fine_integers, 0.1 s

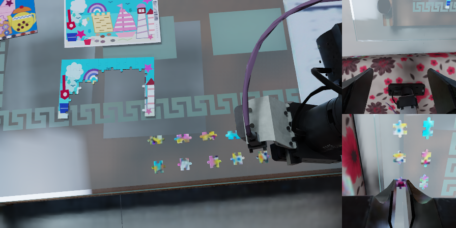R 317 -194 20, -1 50 -87, 100 1 -1, 15. L 277 340 294, 50 -1 -87, -1 -100 1, 87. Camera 155 -28 704, 32 1 -95, -7 -100 -3
31701,-19396,1990,-19157,-19356,-5049,1489,27664,34016,29357,30274,-52,8047,8682

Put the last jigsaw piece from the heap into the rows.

31702,-19396,1990,-19157,-19356,-5050,1172,27649,34009,29369,30271,-58,8049,8700
